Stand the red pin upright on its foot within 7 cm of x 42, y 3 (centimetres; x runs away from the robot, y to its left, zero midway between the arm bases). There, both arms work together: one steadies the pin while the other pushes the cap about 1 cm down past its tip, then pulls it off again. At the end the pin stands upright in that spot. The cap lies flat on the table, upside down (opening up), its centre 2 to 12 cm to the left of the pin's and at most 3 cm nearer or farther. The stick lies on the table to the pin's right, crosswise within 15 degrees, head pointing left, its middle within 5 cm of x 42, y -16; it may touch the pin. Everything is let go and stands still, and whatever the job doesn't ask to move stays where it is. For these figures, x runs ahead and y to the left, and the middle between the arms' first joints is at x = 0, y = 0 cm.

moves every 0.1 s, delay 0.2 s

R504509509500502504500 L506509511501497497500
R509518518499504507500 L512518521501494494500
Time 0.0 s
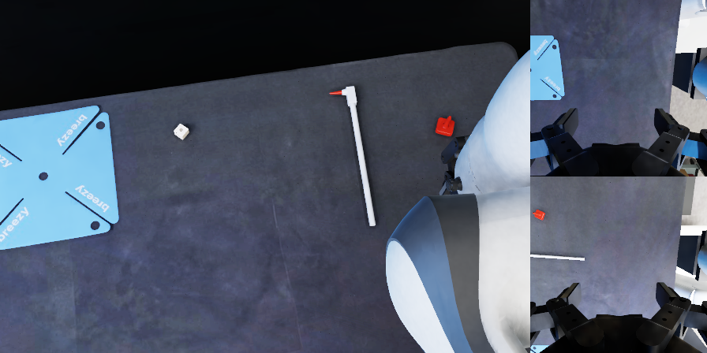C567 R552672307502600503517502401085e568588189 L427674285500600499515499401085e444588171

R512522523499504508500 L514523526501493492500
R511521523499503508493 L513522526501493493491
R508517522500504509493 L514518526502492493491
R510521522499504509495 L516521527502492492494
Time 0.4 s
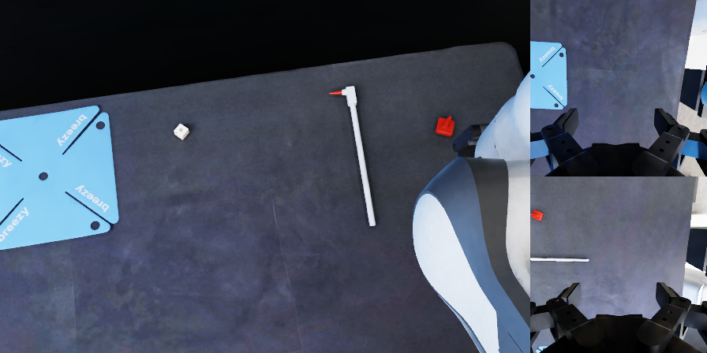C567 R555679314492600502511502401083e568585198 L431682294509600502524499403082e443584180

R507516517499502506500 L511516520501495494500
R505514517500503506500 L509514520502495495495
R507514519500504508500 L511514522502494494495
R512522524500504509500 L516523527503492492500
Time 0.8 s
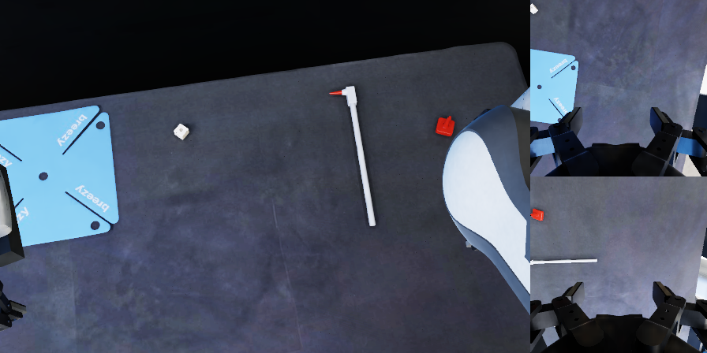C567 R559687322480598501504502400078e569581212 L436689304518598506534500406072e440581193

R509518518500502506500 L510519520501495495500
R505514518500503506492 L510514519502495495495
R506514518500504508492 L512513522503493494495
R513522525501504509495 L515523528504492492500
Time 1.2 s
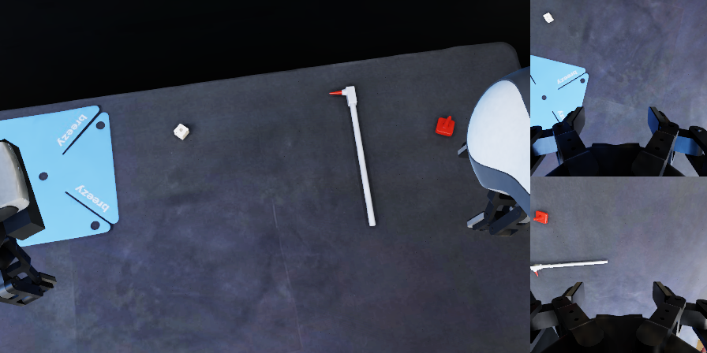C567 R561693329472596501500501400075e569581223 L440695311524597510541499409069e439580202

R509518518500502506500 L510520520502496495500
R505514517501503506500 L510514520503495495495
R507514519501504508500 L511513523504493494495
R513523524501504509500 L515523527504492493500
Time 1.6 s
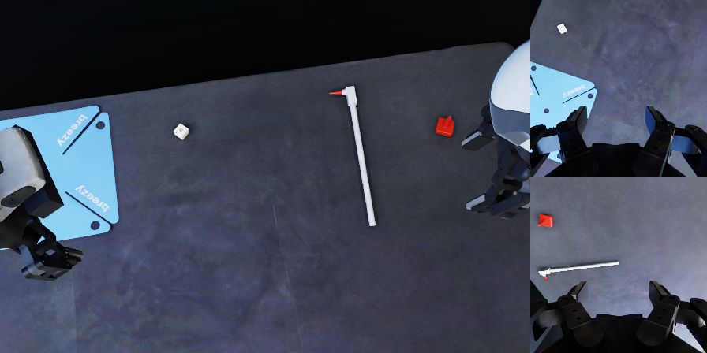C567 R564700336463593503495501400070e568581236 L444702320531594516549499413064e439581214

R509518517500502506500 L510520519502495496500
R505513518501503506493 L509514521503495496495
R507513519501504508493 L511513523504494494495
R513523523501504509495 L515524528505493493500
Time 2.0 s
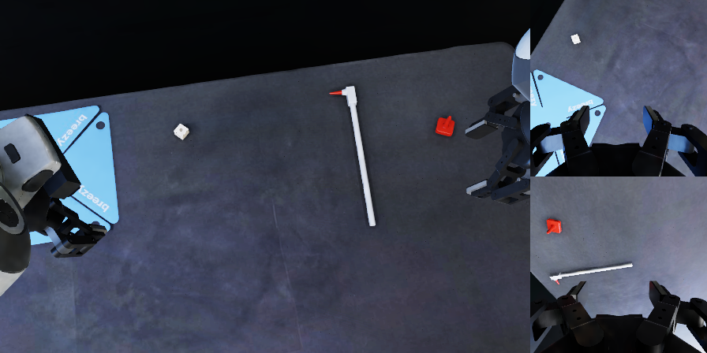C567 R568708345453588506488501401066e567585251 L449709330536590525558499419057e440583227

R510518517501502506500 L511520520503495496500
R506513518502503506500 L510514520504494496496
R507513519502504508500 L511513522505493495500
R513523524502504509500 L514524528506492494500
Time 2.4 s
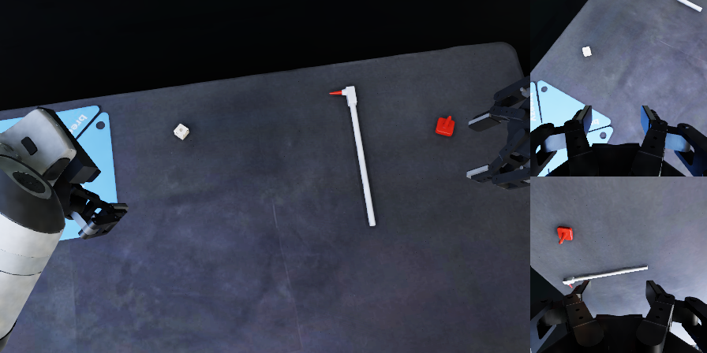C567 R571714351446584509484501401063e567590261 L453716338540586531564499423054e442587237

R510519517501502506500 L510521520503495497500
R506513518502502506492 L508514521504495497495
R506512520502504507492 L509513523505493495495
R513522523502504509495 L513522526506492495500
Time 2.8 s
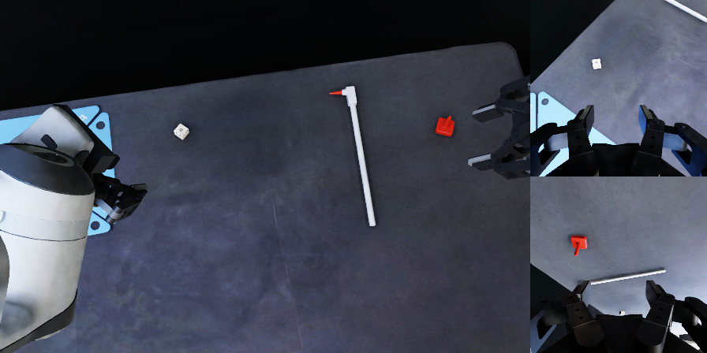C567 R575721360437576514479501402058e570598273 L458723348542581542571499430048e443593248

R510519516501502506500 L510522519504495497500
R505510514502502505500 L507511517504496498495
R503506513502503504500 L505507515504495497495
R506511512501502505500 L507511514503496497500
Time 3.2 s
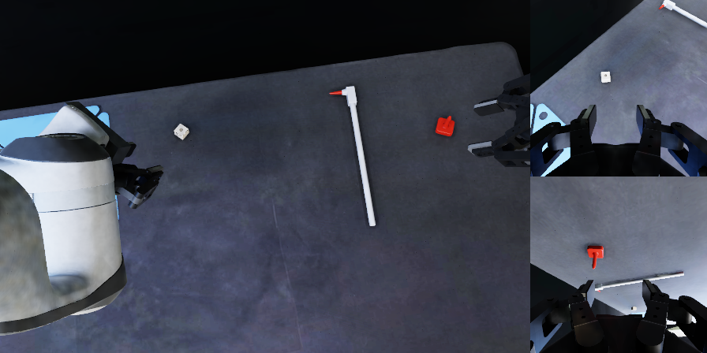C567 R578728366432571518475500403055e573604280 L461730355542577549576500435044e444598255

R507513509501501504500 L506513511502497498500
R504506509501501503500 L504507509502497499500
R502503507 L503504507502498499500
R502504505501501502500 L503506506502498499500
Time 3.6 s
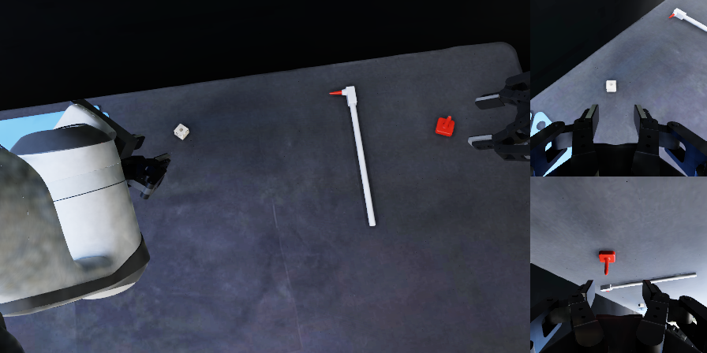C567 R580731370429567520472500404055e575608284 L463733360542573554579499439041e444601259

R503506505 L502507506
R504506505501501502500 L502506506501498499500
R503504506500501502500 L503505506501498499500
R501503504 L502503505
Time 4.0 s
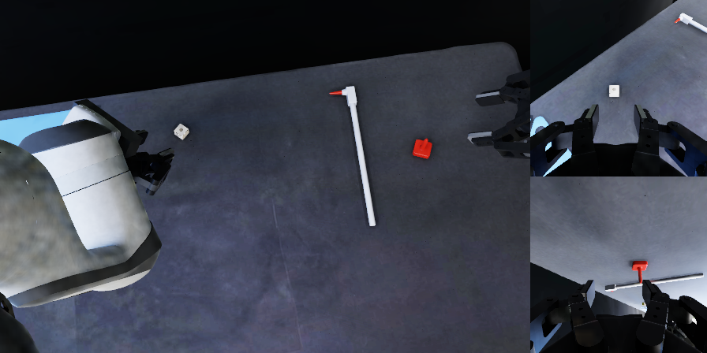C567 R581733372428565522471500404055e577610285 L464735362542572556580499441041e445603261

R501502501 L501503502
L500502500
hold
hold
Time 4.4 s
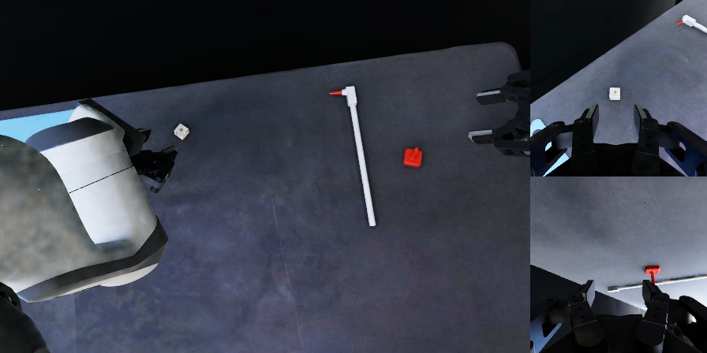C567 R581734373427564522471500404055e577611286 L465736363541571557581500442041e445604262

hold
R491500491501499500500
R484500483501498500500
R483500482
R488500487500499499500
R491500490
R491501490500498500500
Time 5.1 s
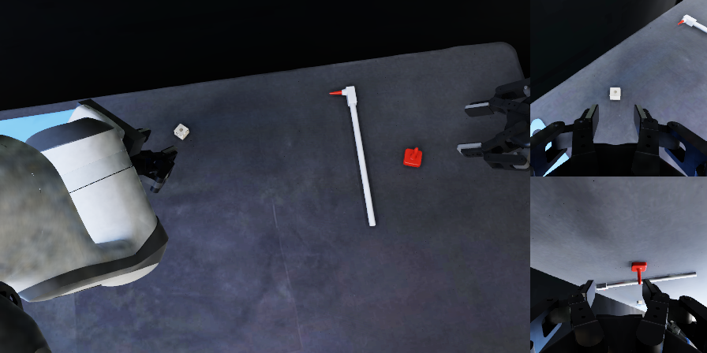C567 R575733367426564521473500404055e576608284 L465736363541571557581500442041e445604262

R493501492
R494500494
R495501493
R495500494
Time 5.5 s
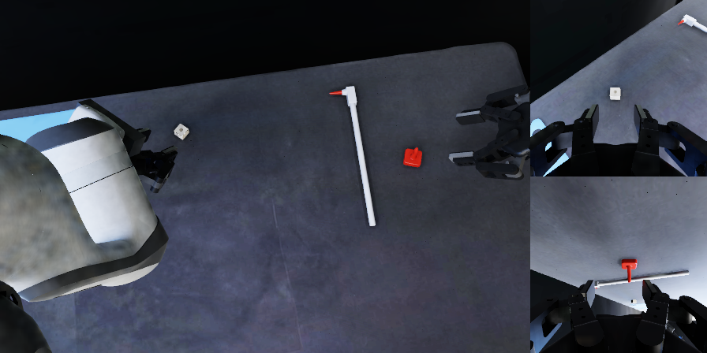C567 R572734363425564519475500403055e575606282 L465736363541571557581500442041e445604262

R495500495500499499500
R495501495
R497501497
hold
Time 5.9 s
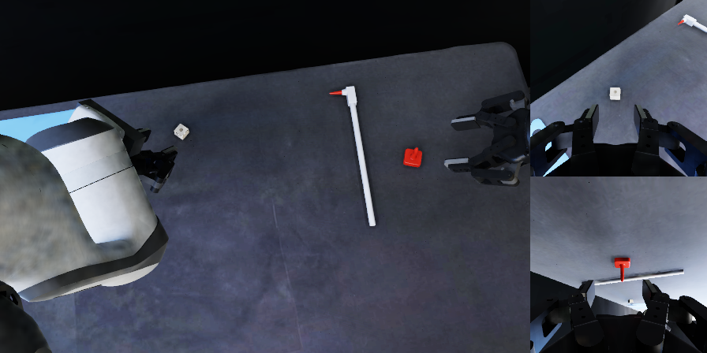C567 R570734361425564519476500403055e574605281 L465736363541571557581500442041e445604262

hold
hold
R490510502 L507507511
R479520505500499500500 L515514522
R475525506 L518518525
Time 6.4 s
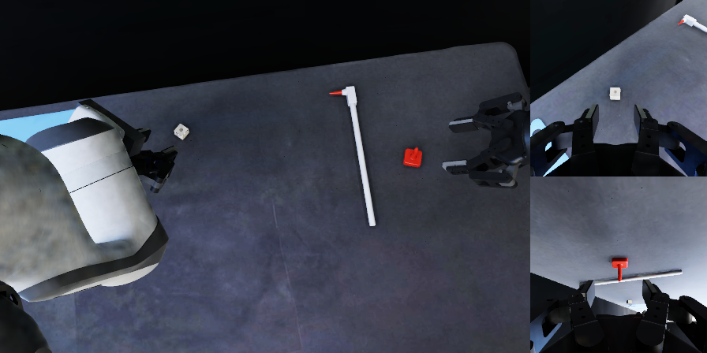C567 R568735361425564519476500403055e573606283 L466737365542571557581500441041e447607264

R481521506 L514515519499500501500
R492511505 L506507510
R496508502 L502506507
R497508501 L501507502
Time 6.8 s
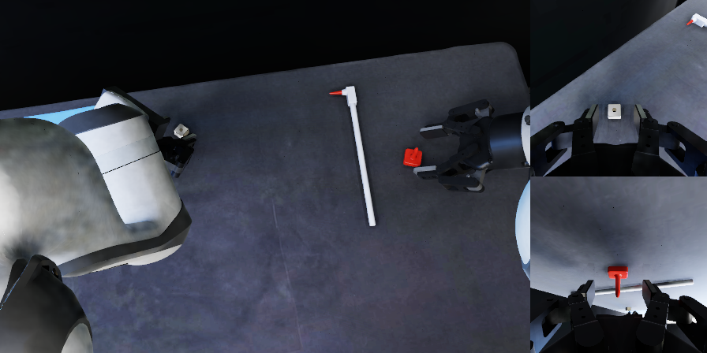C567 R561742362425564518476500403055e571609286 L471742372542571557581500441041e449612269

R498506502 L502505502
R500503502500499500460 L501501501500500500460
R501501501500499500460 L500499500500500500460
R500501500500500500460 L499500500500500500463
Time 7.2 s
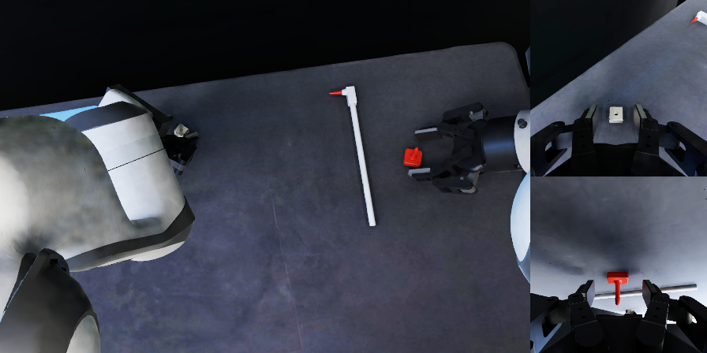C567 R560744363425564518477500403047e571610287 L472744373542571557581500441032e449614270

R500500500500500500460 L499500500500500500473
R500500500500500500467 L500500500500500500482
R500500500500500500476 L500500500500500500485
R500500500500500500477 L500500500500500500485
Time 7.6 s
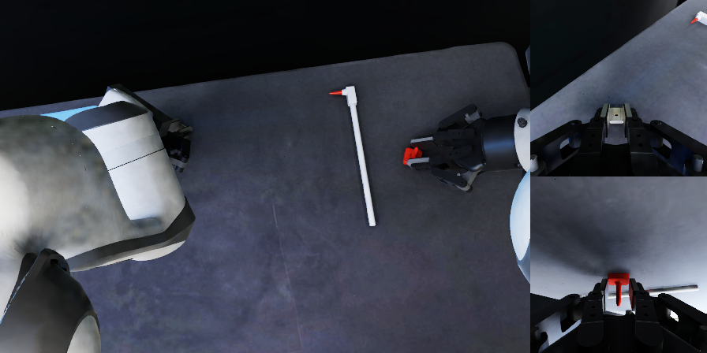C567 R560744363425564518477500403024e571610287 L472744373542571557581500441016e449614270

R500500500500500500477 L500500500500500500485
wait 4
R500485500 L500485500
R500470500 L500470500
R500474499 L500473499
R500491497 L500490497
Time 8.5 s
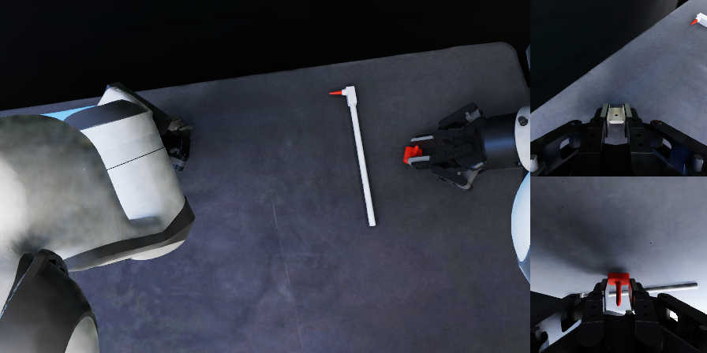C567 R560737363425564518477501403024e571608285 L472737374541571557581500441016e449612269

R499508497 L500507497
R500504500 L500504500
R500497503 L500496502
L500497499
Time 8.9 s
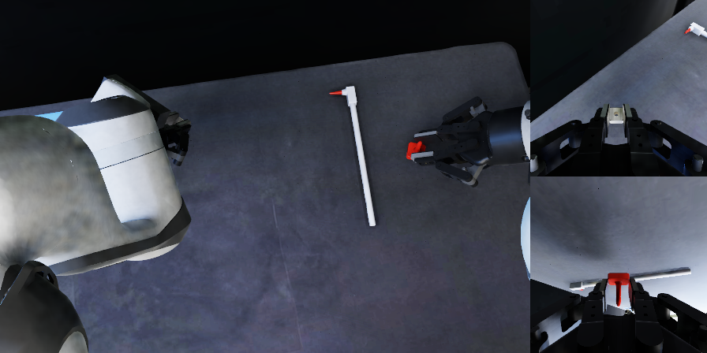C567 R560737363425564518477500403024e571606283 L472737373542571557581500441016e448610267

L500502498
hold
hold
hold
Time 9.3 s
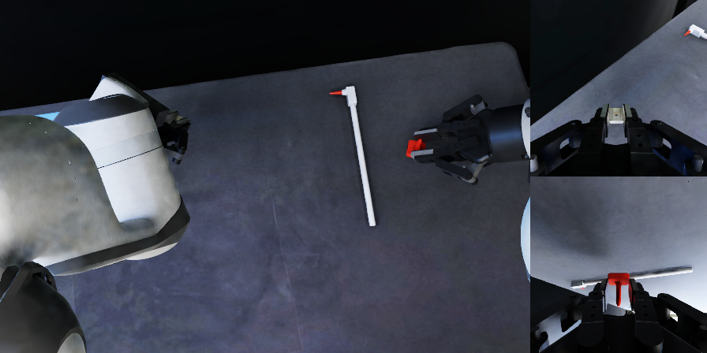C567 R560737363425564518477500403024e570605282 L472737373542571557581500441016e448609266

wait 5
R487501493500498500490 L497499485500505500490
R474501486500496500490 L494499470500509500490
R465500482500496499490 L492497459500511499490
R480499490 L494495476501506499490
R483498490500498500490 L497497478500506499490
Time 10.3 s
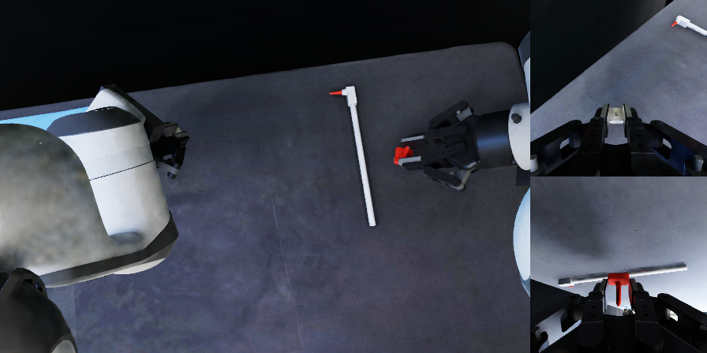C567 R551737358424564514482500402024e569605282 L470737364547571552575500433016e447606264

R479500487500497501490 L497499472500508500490
R467500481500496500490 L493498460500511500490
R477499488 L492495474501507499490
R479498489500498499490 L495496476500507499490
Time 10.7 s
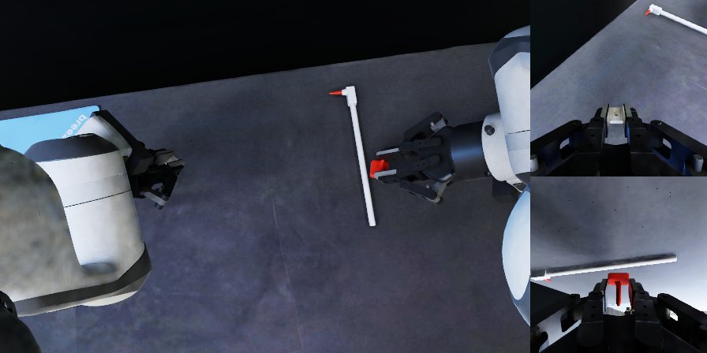C567 R540737352424564511486500401024e565602279 L468736351553571546566500425016e444601259

R478499487500497500490 L497499471500509500490
R468501482500495500490 L494498460500510500490
R477500488 L493495474501506499490
R480499490500498499490 L494496476501507499490
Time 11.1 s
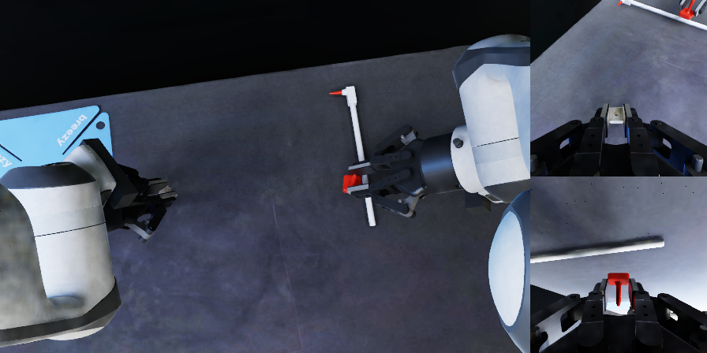C567 R532737347423564507491500400024e563600277 L467736340557571540558500418016e442597255

R478499487500497500490 L496498472500509500490
R467500481500496500490 L493497461500510500490
R477500488 L494496474501507499490
R480499489501498499490 L495497476501507499490
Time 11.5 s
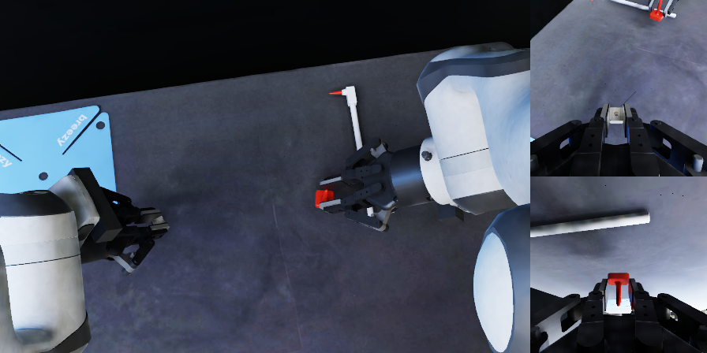C567 R521737341423564503495500400024e559598275 L465736329561572533548500412016e440594250

R478498488501497500490 L495499471500509500490
R467500482500496500490 L493498461500510500490
R478501488500497499490 L494495475501506499490
R481500489500497499490 L504498490500503499490
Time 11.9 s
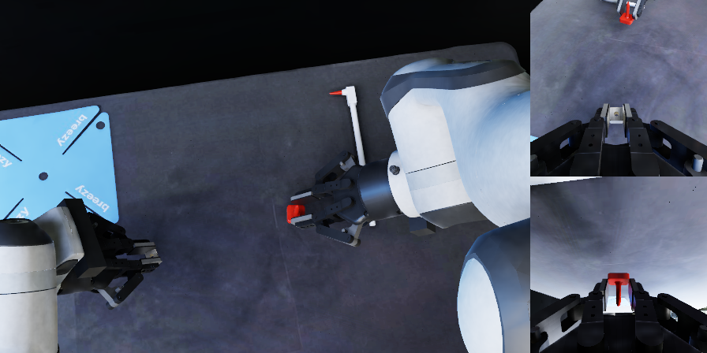C567 R511737335423564500500500400024e556597273 L464735317565571526537500407016e439591246

R478499487500497500490 L513502498500503500490
R467499481500496500490 L518503496500503500490
R478500488 L510502498
R481499490500498499490 L502500499
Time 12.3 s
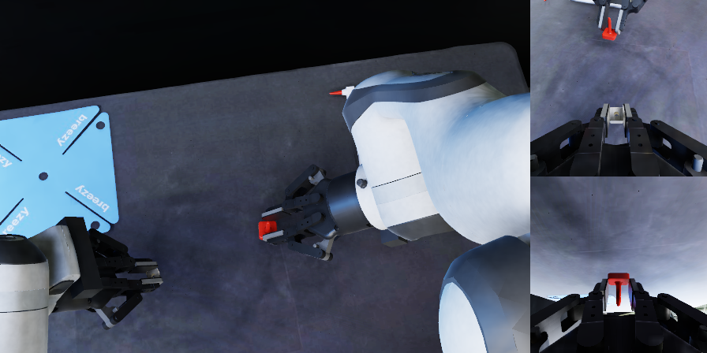C567 R501738330423564496505500400024e553597272 L467735313567571522533499405016e439590243

R478499488500497500490
R466499482500495500490
R478500488
R483501491500498499490
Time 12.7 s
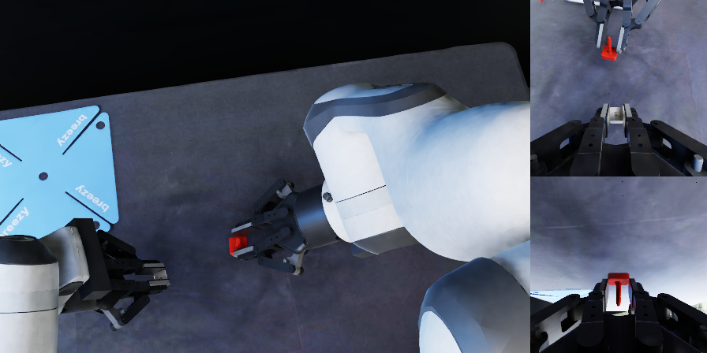C567 R490737324423564492510500401024e550596271 L468736313567571522533499406016e439590244

R484502490500498500490
R477503487500497500490
R480504489
R490502496501499499490
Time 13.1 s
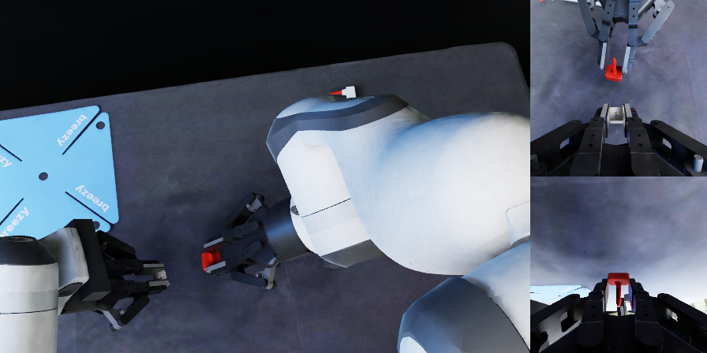C567 R483738319424564489514500401024e547597270 L468736313567571523533500406016e439590244

R496506498
R498509499
R497511499
R497509499
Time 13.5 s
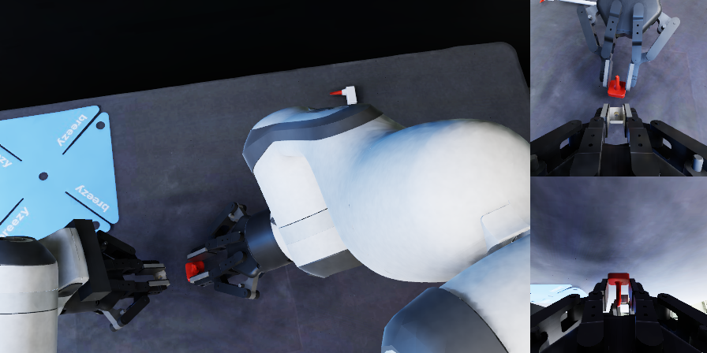C567 R480740317424564489514500401024e544598271 L468735313567571523533500406016e439590243

R498507500
R499505499
R500505500
R500505500
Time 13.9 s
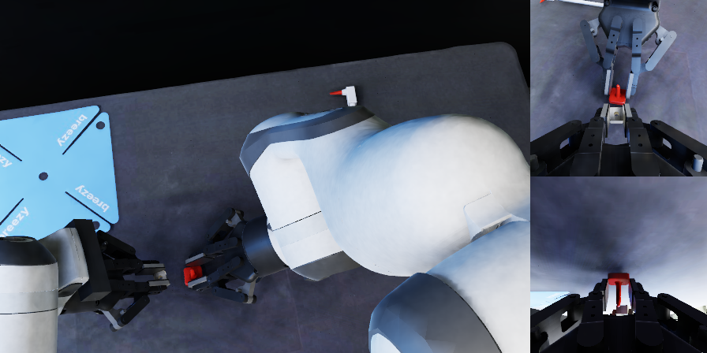C567 R479743317424564489514500401024e543600273 L468735313567571523533500406016e439590243

R500505500
R500503500
hold
hold
